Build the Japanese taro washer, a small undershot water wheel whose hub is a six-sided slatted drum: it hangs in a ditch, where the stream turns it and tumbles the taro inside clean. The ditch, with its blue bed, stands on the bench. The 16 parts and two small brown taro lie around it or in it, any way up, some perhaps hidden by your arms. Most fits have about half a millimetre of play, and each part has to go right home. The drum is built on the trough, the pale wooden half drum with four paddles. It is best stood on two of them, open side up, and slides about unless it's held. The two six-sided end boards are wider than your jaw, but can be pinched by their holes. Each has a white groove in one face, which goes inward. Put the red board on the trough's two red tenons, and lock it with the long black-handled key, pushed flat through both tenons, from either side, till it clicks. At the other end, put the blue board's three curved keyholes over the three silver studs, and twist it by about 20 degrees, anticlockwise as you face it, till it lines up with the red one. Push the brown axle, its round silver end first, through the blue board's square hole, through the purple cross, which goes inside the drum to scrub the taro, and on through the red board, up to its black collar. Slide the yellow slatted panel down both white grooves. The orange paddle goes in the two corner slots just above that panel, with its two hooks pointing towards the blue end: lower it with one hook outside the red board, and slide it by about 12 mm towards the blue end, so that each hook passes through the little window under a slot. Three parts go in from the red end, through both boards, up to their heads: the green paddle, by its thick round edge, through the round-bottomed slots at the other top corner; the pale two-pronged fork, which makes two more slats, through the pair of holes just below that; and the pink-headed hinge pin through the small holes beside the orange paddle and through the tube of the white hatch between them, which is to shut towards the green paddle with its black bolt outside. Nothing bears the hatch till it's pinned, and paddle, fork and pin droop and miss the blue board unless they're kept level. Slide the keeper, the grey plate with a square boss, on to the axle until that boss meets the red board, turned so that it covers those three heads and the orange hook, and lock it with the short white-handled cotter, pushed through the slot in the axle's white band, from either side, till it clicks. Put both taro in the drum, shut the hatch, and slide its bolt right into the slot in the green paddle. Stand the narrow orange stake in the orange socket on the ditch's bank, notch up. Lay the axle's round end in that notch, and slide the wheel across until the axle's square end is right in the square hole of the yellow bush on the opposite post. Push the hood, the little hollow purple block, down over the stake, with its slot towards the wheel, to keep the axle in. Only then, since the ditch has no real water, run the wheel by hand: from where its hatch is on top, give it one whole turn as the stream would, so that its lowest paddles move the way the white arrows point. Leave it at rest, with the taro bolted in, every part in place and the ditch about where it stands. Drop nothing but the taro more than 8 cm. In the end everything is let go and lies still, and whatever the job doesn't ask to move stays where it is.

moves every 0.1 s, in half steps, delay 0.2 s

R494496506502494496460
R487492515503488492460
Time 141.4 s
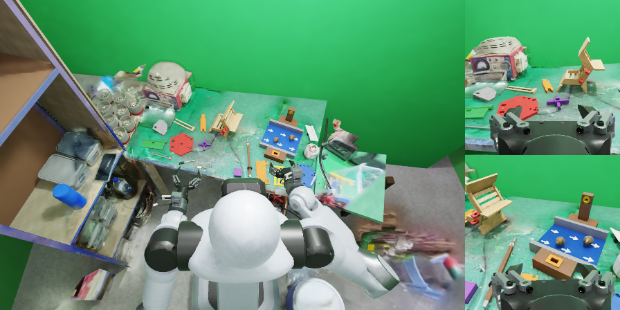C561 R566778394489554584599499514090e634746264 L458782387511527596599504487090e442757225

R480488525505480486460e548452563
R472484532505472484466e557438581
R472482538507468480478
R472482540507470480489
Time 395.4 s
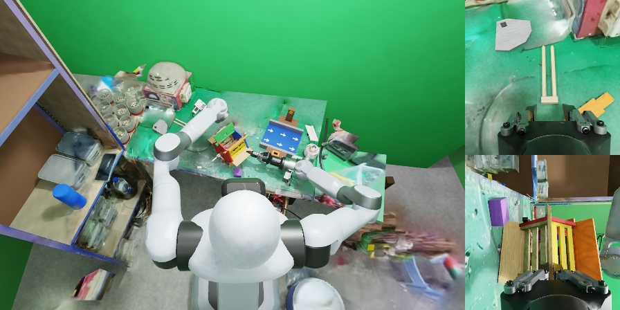C561 R526789412405500532500400500006e633734323 L456804458455585526550500587042e448713365

hold
hold
hold
hold
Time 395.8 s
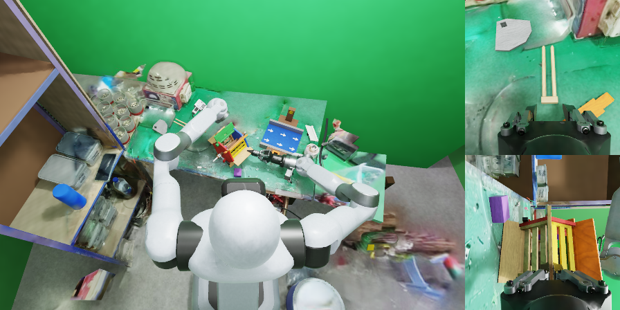C561 R527789413405501530500400500006e632735325 L456804458455585526550500587042e448714365

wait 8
L494514504
L488526507
L488522503
L488516503
L490516507502498502500
L488516505
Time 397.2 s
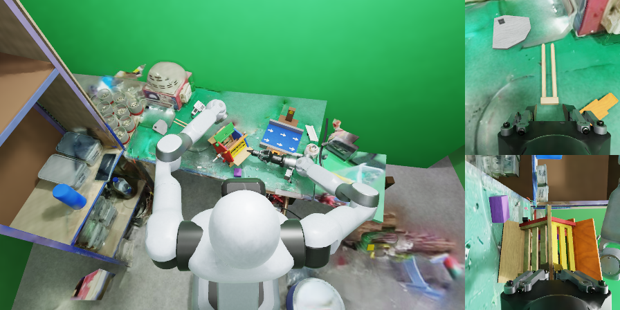C561 R527789413405501530500400500006e632735325 L455808459455586526550500587042e449716365

L488514503
L488512503
L490512503
L492512504
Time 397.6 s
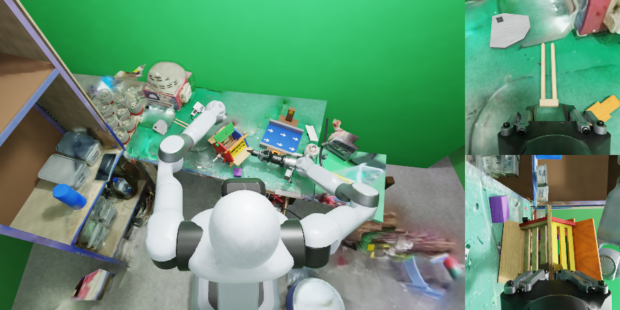C561 R526789413405501530500400500006e632735325 L453811460455585526549499587042e451717365

L492508504
L494504500500500500475
L496500500500500500475
L496500500500500500483
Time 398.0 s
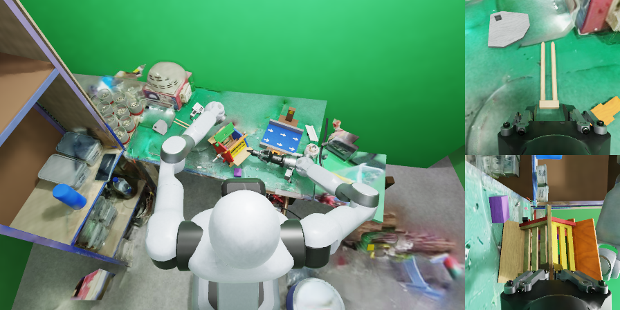C561 R526789413405501530500400500006e632735325 L453812461455585526549499587039e453718364

L496500500500500500487
L496500500500500500487
L496500500500500500487
hold
hold
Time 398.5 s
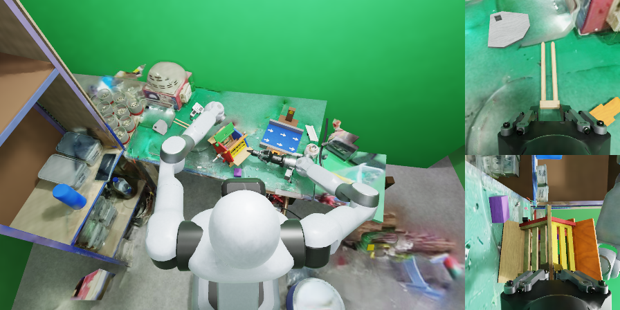C561 R526789413405501530500400500006e632735325 L452813461455585526549499587031e452718364

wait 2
L500482500
L500464500
L502452504
L506454502
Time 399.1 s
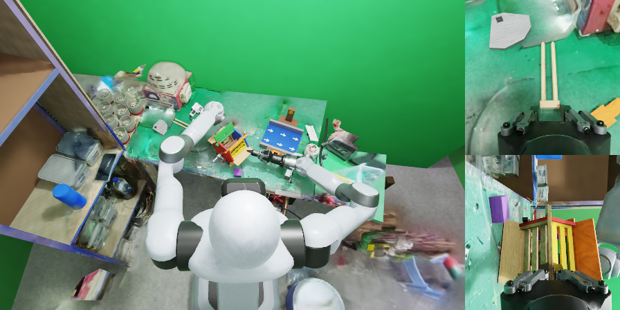C561 R526789413405501530500400500006e632735325 L451810460455585526549500587031e450717365

L504472500
L504490502
hold
hold
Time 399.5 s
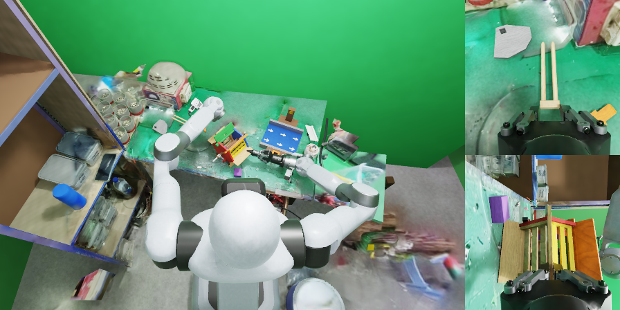C561 R526789413405501530500400500006e632735325 L452804461455585527550499587031e448714365

hold
hold
hold
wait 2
L501496488500506496490
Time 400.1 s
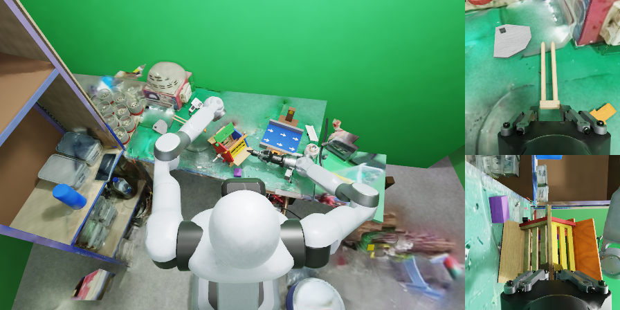C561 R526789413405501530500400501006e632735325 L452804461455585526549499587031e444713364

L502492474501512492490
L503484456503520486490
L514480443503526480490
L520478437502530476490
L522478434502532474490e384502433
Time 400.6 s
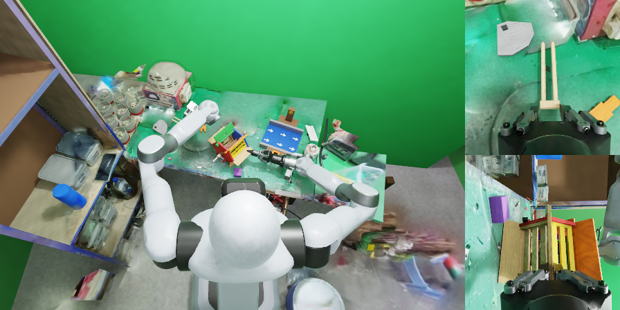C561 R526789413405501530500400501006e632735325 L452802453466589532558493581031e428712359

L520476431502530476490e393510425
L518480429502530476490
L520478429504530476490
L514478429502528476490
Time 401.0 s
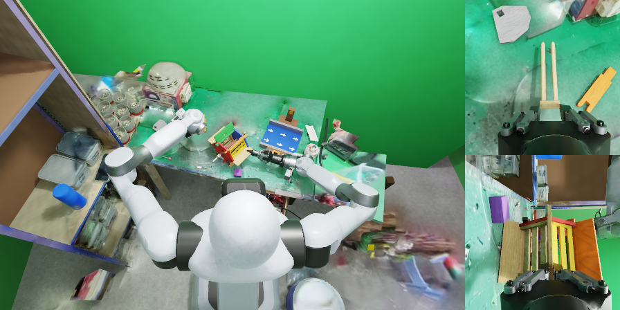C561 R526789413405501530500400501006e632735325 L454798441487592537571483569031e408711347

L514480429502530476490
L512478429502528476490e438510410
L509480427502528476490e444512409
L514478431504528476490
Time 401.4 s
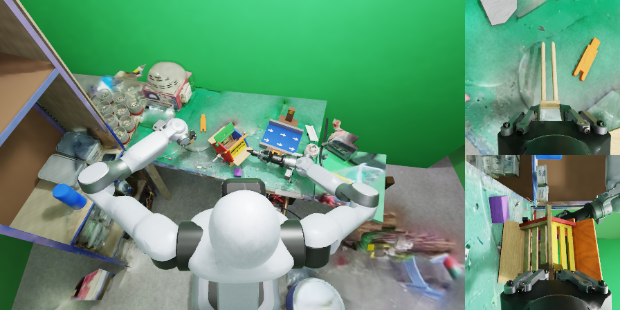C561 R526789413405501530500400501006e632735325 L457794425514591539580467550031e391709329

L508478429502528476490
L509478427502528476490
L506480432503526478490
L506482432503526478490
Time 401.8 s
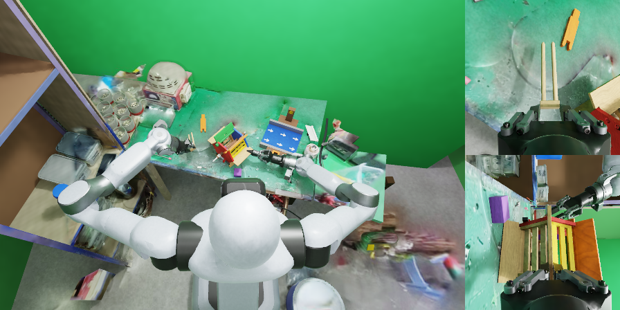C561 R526789413405501530500400501006e632735325 L460789412538585535581450532031e382708313

L506484439503528478490
L502486444503528480490
L501488454503526480490
L491494458503526482490
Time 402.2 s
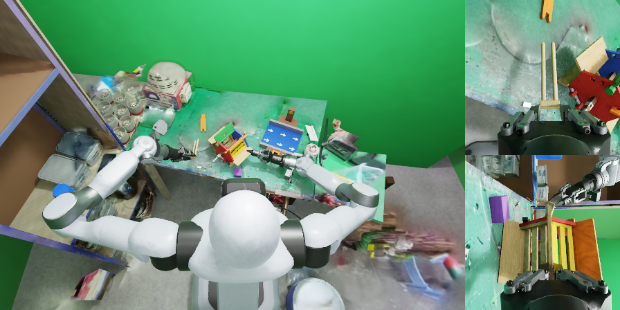C561 R526789413405501530500400501006e632735325 L463785399559576527576436513031e378701304

L490496471503520486490e510404529
L482496469503524484490e516408537
L480496471505526484490e518432539
L481506485502514494490
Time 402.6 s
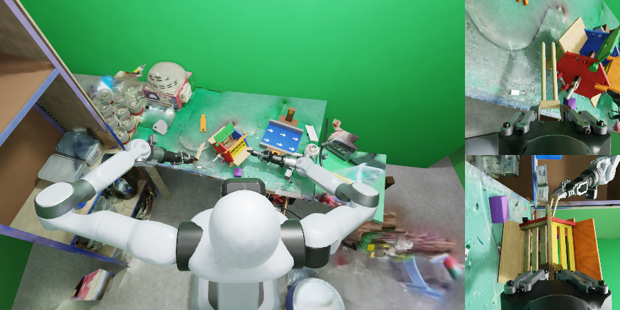C561 R526789413405501530500400501006e632735325 L465783394570568520569428502031e379689307

L492504493503516490490
L501496490507526482490
L496504494507526482490e528492562
L496506500509526481490e537492574
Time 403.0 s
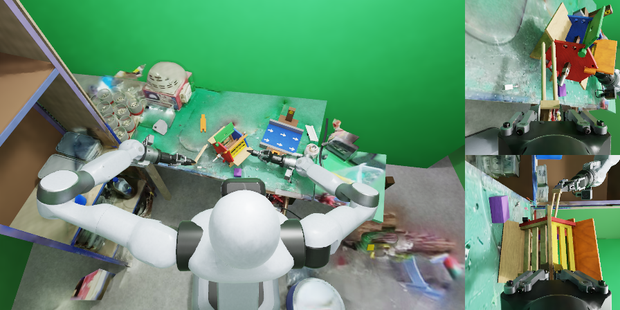C561 R526789413405501530500400501006e632735325 L464782390580560510561421489031e382682314

L492510497507528484490
L490510497507526484490
L492510501505520488490
L496508502505514492490e529510544
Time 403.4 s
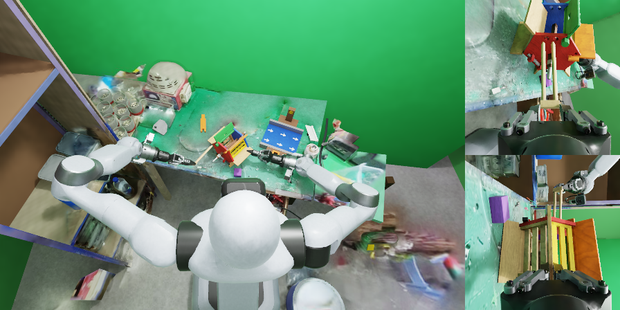C561 R526789413405501530500400501006e632735325 L464781389589545494542414471031e389683328

L502506506504508496490e524500533
L504508506
L507506510
L508504507
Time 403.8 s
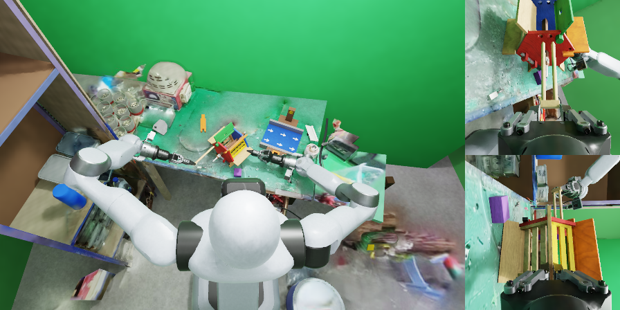C561 R526789413405501530500400501006e632735325 L464782390590542490537413466031e393685335

L508502505
L504500502
Le506496508
Le506496508
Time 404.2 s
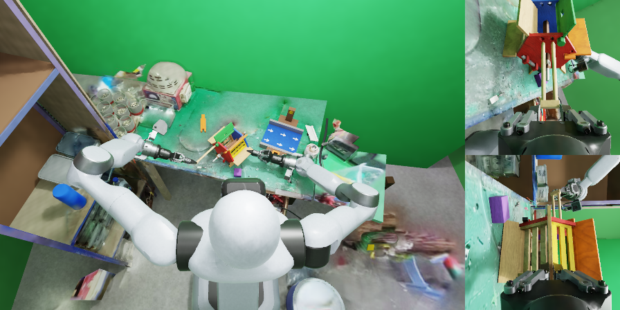C561 R526789413405501530500400501006e632735325 L466783391590542489536413466031e395685337

hold
hold
hold
hold
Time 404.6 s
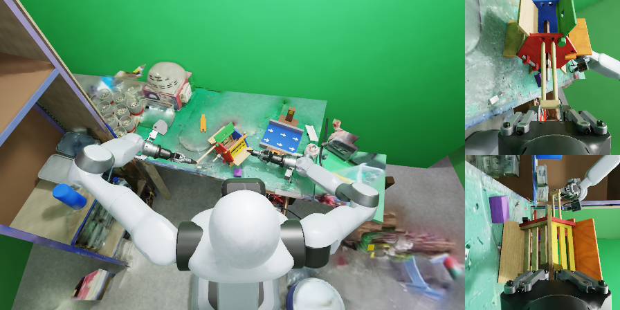C561 R526789413405501530500400501006e632735325 L466783391590542489536413466031e396685338

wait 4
L500500506498502500490
L499498510
L501502512
L505504510
L508502507
L508500507e515498517
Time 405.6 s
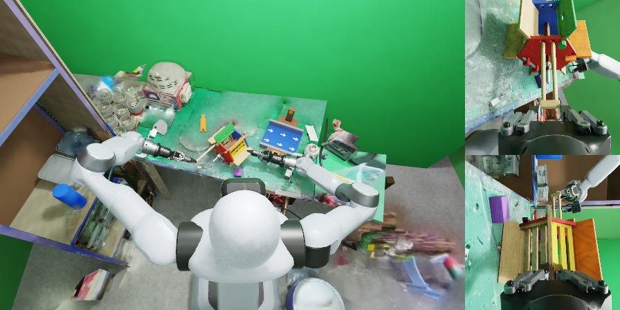C561 R526789413404501530500400501006e632735325 L466783393590542488536413466031e397685339

L508502507e517496517
L506502508
L506500508
L506500508
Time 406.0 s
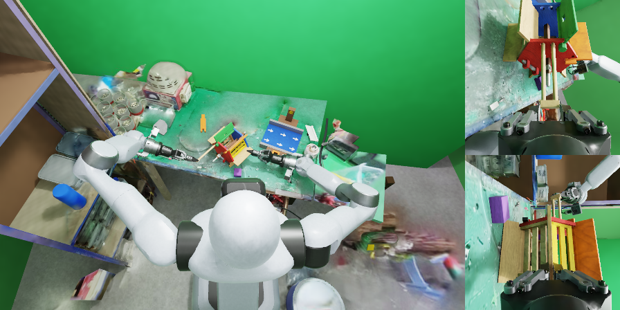C561 R526789413404501530500400501006e632735325 L467783395590542488536413467031e399685341

L506500506
L504500504
hold
hold
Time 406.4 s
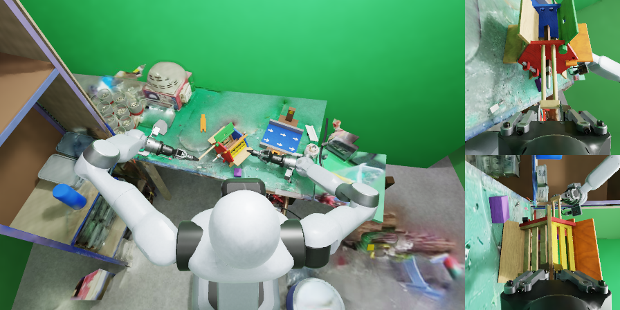C561 R526789413404501530500400501006e632735325 L468783396590542488536413467031e400685343

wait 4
L506500506
L511500511
L515500517
L517502521
L522502525
L526502526
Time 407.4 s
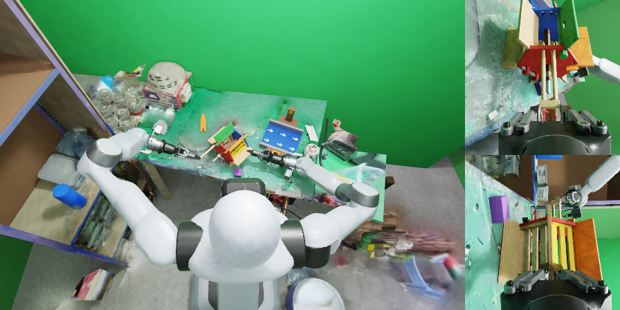C561 R526789413404501530500400501006e632735325 L471783399590542488536413467031e402686345

L526502526
L526502526
L524502527e530508526
L524502527e532508526
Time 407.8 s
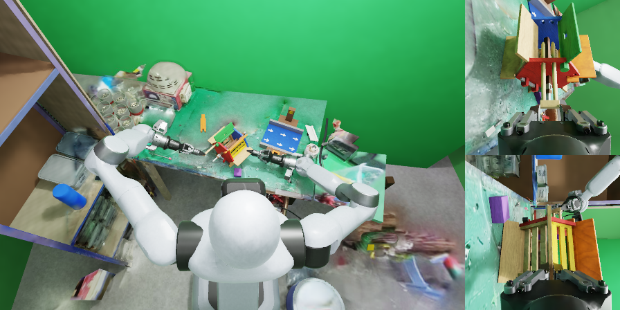C561 R526789413404501530500400501006e632735325 L476783404590542488536413467031e407687349

L513502515
L509502511
L511502513
L515500515
